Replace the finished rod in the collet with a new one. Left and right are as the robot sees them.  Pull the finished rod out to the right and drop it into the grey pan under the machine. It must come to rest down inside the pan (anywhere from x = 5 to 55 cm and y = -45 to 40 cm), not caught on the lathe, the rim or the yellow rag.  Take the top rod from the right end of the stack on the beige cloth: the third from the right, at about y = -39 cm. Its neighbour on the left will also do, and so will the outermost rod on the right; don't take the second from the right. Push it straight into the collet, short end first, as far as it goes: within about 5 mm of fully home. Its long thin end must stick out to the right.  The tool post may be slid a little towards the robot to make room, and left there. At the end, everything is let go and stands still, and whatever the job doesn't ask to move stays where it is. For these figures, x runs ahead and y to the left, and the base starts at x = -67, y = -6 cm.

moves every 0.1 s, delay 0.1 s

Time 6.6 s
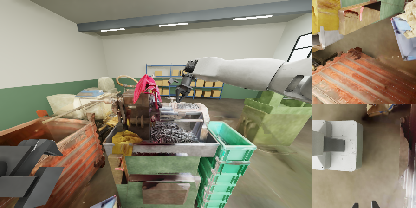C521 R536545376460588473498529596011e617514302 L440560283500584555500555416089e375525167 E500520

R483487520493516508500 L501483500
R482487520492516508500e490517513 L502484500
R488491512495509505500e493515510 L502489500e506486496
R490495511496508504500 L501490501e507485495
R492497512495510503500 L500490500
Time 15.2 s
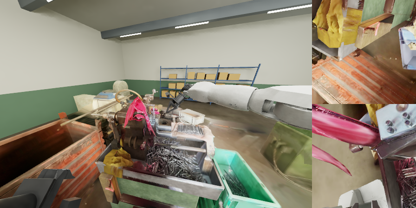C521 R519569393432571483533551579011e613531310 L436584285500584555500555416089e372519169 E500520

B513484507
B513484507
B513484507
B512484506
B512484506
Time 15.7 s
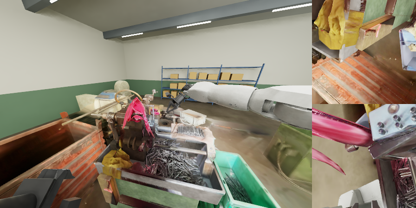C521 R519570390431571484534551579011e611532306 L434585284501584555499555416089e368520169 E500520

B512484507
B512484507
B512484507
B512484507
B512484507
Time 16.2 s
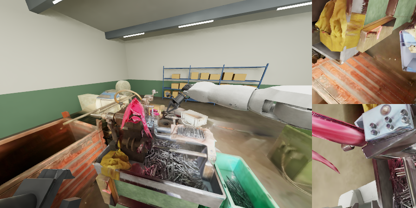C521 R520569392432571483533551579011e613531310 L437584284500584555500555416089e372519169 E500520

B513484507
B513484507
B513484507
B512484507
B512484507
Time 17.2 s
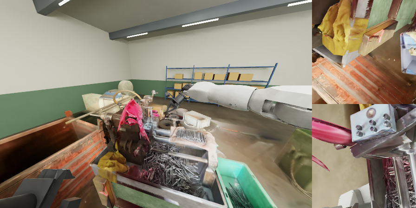C520 R519565393432571482532551579011e613527310 L437580284500584555501555416089e373515168 E500520

B512484507
B512484507
B513484507
B513484507
B513484507
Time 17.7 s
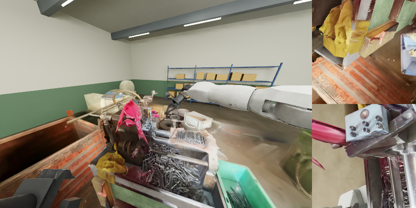C520 R520569394432571482533551579011e613530312 L437583286500584555500555416089e373519170 E500520

B512484507
B512484507
B512484507
B512484507
B512484507
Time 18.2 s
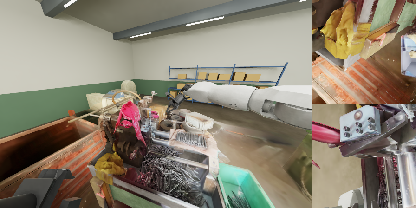C521 R520571391432571483533551579011e613532308 L437586282500584555500555416089e373521167 E500520

B512484507
B512484507
B512484507
B512484507
B512484507
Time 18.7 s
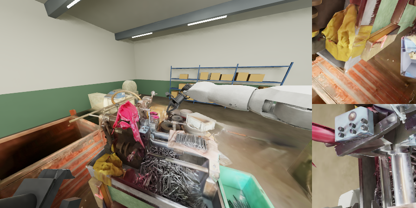C519 R517568393431571484535551578011e609530308 L432583287502584555498555416089e365518173 E500520

B512484507
B512484507
B512484507
B512484507
B512484507
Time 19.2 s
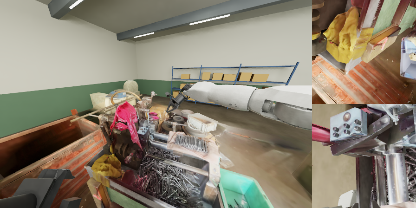C521 R524570391432571483533551579011e617531308 L441584283501584555500555416089e376520168 E500520

B512484507
B512484507
B512484506
B512484506
B512484507
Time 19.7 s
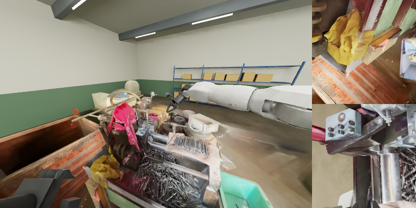C521 R519569391431571483534551579011e612530307 L436583283501584555500555416089e370519168 E500520

B512484507
B512484507
B509487505
B506491503
B504495501
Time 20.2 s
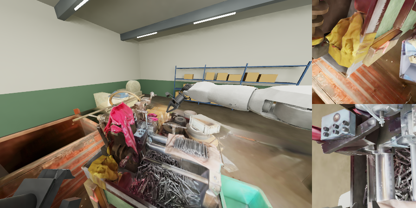C520 R519568391432571483533551579011e612530308 L436583284501584555500555416089e371519168 E500520

hold
hold
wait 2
R492511499502500501500
R483523498503501501500
R478532495502500502500e503535506
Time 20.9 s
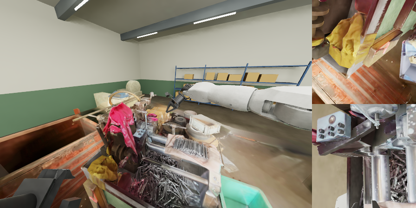C520 R521568390431571486534549580011e616530306 L439581281501584555500555416089e374517166 E500520

R479535494502500501500e502540506
R479537495502501502500e501539505
R481539495502501501500
R481537495502501501500
R478531495503501502500
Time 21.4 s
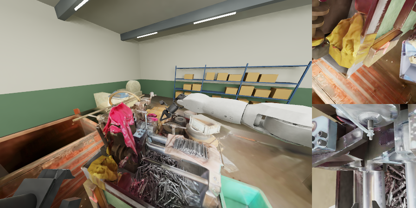C520 R511585388430570491535545582011e616545308 L439581281501584555500555416089e374517166 E500520

R477527494503500502500
R476525495
R476522496501500501500e488519505
R477516497e489517504
R484514497
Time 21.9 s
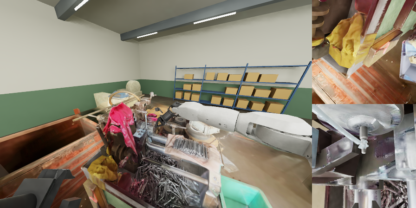C520 R501597387428569495535542584011e613554309 L439581281501584555500555416089e374517166 E500520

R488512499500500500500
R488505500
R488503501
R489501501
R491501501
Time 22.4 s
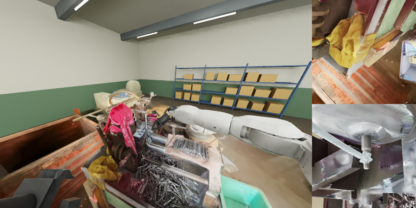C520 R495602386428569495535542584011e609558311 L439581281501584555500555416089e374517166 E500520

R491500501
R491501501
R492501501
R494499500
R497498500
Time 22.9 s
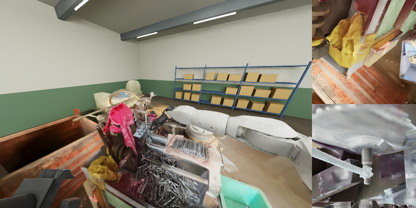C520 R492603387428569495534542584011e607559312 L439581281501584555500555416089e374517166 E500520

R499497500
R499497501
R499497501
R499498500
R499498499
R499498499
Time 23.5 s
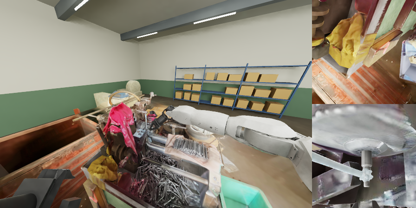C520 R492603387428569495535542584011e606559312 L439581281501584555500555416089e374517166 E500520

R499498500
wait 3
R501498500
hold
hold
R497499502
R494500503
R492500503
R491500501
R492500502
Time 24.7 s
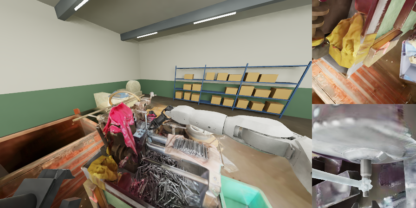C520 R490603388428569495535542584011e604559312 L439581281501584555500555416089e374517166 E500520

R493501502
R495500502
R497500500500500500490
R499499499500500500490
hold
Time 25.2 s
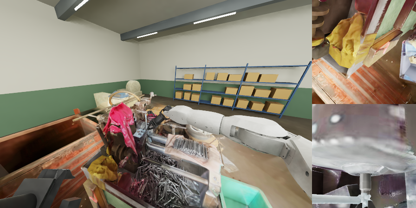C520 R487604389428569495535542584005e602559313 L439581281501584555500555416089e374517166 E500520

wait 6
R507499498
R513499495
R525499491
R535499487
R534498488
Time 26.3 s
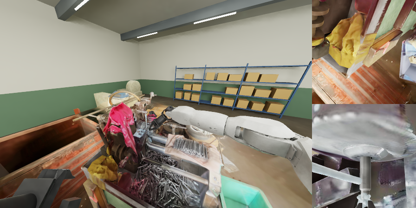C520 R492604387427569496535541584005e607560311 L439581281501584555500555416089e374517166 E500520

R534497489
R535497488
R534498487
R534498483502498499497
R532497479503496497497
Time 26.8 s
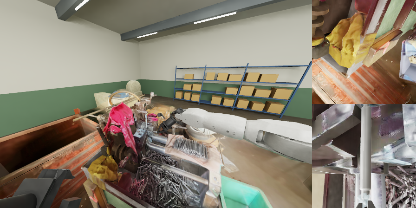C520 R506605381427568495534543584004e621559305 L439581281501584555500555416089e374517166 E500520

R521495482503497498497
R511494478505495497497e517497489
R506496470507491496497e516497490
R502497471505491497497
R501499471505492496497
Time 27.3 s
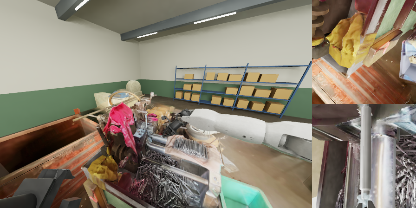C520 R515605368432573494528534590004e632558299 L439581281501584555500555416089e374517166 E500520

R500500469507491494497
R500496472507491495497
R498495469507490495497
R499496466508489494497e508496494
R500496472506491495497e507499494
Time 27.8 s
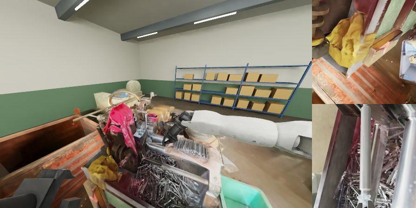C520 R514606354441580492516521596004e635555296 L439581281501584555500555416089e374517166 E500520

R500502470505491496497
R501510467507490494497
R502508473506492495497
R501510476506491496497
R502514481507491496497
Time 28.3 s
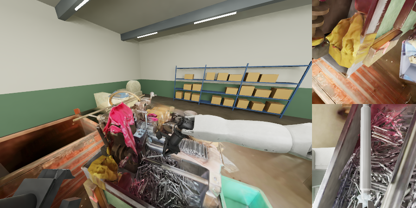C520 R514611338449586491501511599004e638555294 L439581281501584555500555416089e374517166 E500520

R504517482506493495497e503511497
R502516485504494497497e502517497
R502518489502496498497
R504520490501497498497
R503512494502497498497
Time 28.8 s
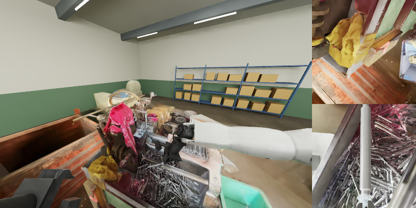C520 R515619332455589493492503600004e639559294 L439581281501584555500555416089e374517166 E500520

R501506496502497499497
R501504497e501512498
R500503497501498499497e501514498
R501507494500498499497
R503512493
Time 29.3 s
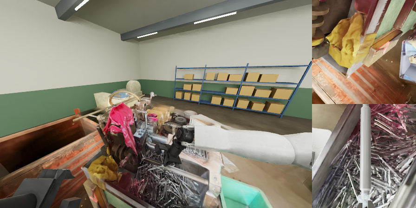C520 R515622331457590495488500599004e639562293 L439581281501584555500555416089e374517166 E500520

R501506496501498499497
R501501499502499499515
R500498499501499500515e501503499
R500497500500500500513e501503499
R501498500
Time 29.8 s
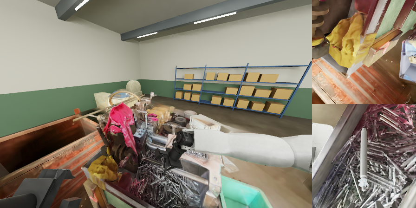C520 R516626329458591495486499599017e639564293 L439581281501584555500555416089e374517166 E500520

R502501499
R502500499
R501498500
R501498500
hold
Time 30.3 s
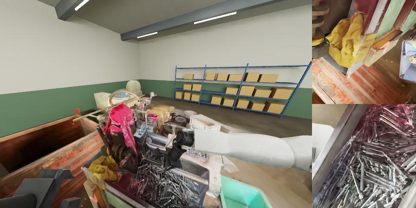C520 R516625329458591495486500599018e639565293 L439581281501584555500555416089e374517166 E500520

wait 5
R500498500
R500498500
hold
R500498501
hold
R499498500
R511478502502492502500
R522458504503485504500
R531444512505483505500
R532443517507484505500e521485481
R533461517505486504500e518500483
R533480514502488504500
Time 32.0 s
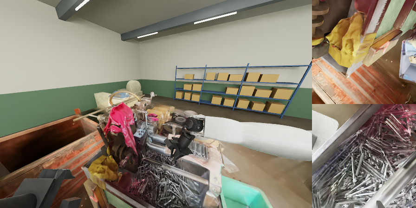C520 R526605331455588488460492592018e646556287 L439581281501584555500555416089e374517166 E500520

R531495510500490502500
R529492515502490502500
R530491518503489503500e508506491
R533492521503490503500e507507491
R534497520502490503500
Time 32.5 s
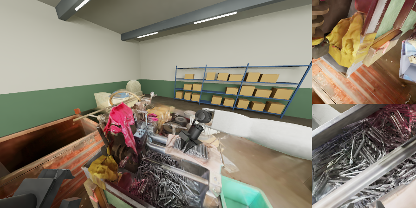C520 R541600337454587481443487581018e652557281 L439581281501584555500555416089e374517166 E500520

R536505518501490502500
R534501519502490503500
R522498513501494502500
R522497513501494502500
R526497515502491502500
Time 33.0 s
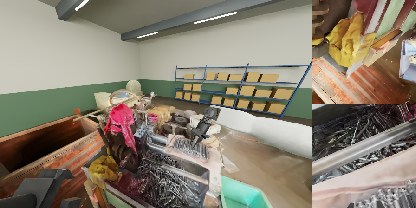C520 R557601346454586476431483571018e654559278 L439581281501584555500555416089e374517166 E500520

R531497518502489503500
R520497514501494502500
R520497513501494502500
R525497514501491503500e499492502
R531497519502489504500e498491503
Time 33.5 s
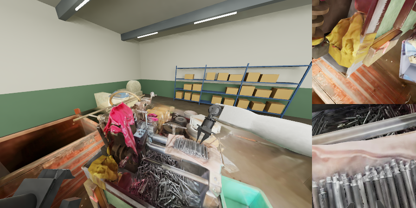C520 R569601351456585471422479558018e654559278 L439581281501584555500555416089e374517166 E500520

R522497514502494502500
R518493515502493502500
R521496515502490503500
R525500519502490502500
R514499512501496502500
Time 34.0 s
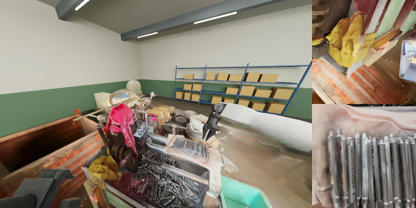C520 R582601359458584466414475544018e653558280 L439581281501584555500555416089e374517166 E500520

R505505508501498501500
R500511507501497501500
R499513508501497501500
R499509504
R498508502
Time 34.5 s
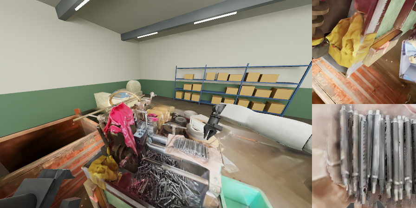C520 R586605363458584466413473540018e651559282 L439581281501584555500555416089e374517166 E500520

R497506502
R496507503
R495507502
R495507502
R496506502
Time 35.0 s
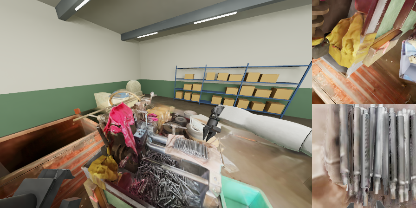C520 R586608363458584466413473540018e651560282 L439581281501584555500555416089e374517166 E500520

R497506502
R497503501
R497501501
R497499501
R498498501
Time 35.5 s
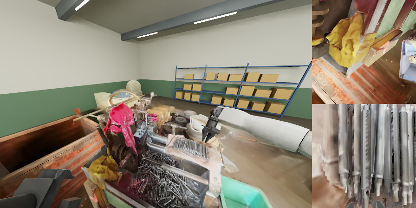C520 R585611364458584466412473540018e650561283 L439581281501584555500555416089e374517166 E500520

R498498501
R498498501
R498498501
R498498500
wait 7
R501502501
R500506501
R500507501
R499508500
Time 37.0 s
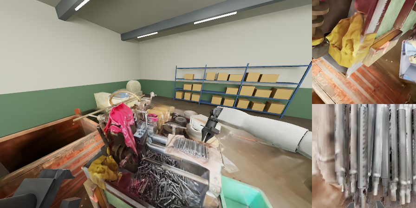C520 R585612364458584466413472540018e650562283 L439581281501584555500555416089e374517166 E500520

R499507501
R499505501
R500504500
R500503500499499500500
R500501500499500500483
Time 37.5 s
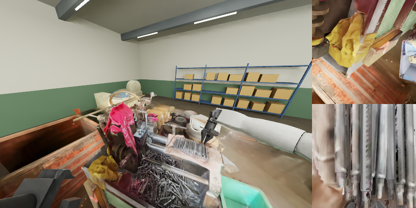C520 R585615365458584466413472540018e649563284 L439581281501584555500555416089e374517166 E500520

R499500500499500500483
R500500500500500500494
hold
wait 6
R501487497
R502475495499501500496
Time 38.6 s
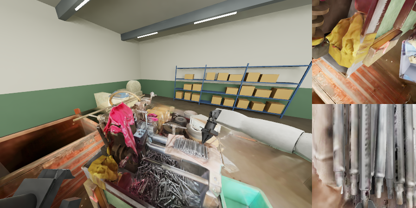C520 R584616365457584465413472540005e649563284 L439581281501584555500555416089e374517166 E500520

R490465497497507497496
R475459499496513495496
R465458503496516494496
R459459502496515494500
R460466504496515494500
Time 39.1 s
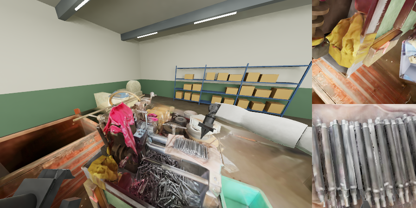C520 R577603364458584467420483558000e648558285 L439581281501584555500555416089e374517166 E500520

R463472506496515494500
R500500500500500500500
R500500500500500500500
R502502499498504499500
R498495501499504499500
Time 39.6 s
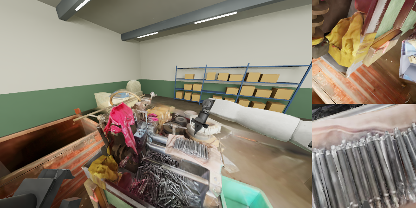C520 R568599364459585468427491568000e645554289 L439581281501584555500555416089e374517166 E500520

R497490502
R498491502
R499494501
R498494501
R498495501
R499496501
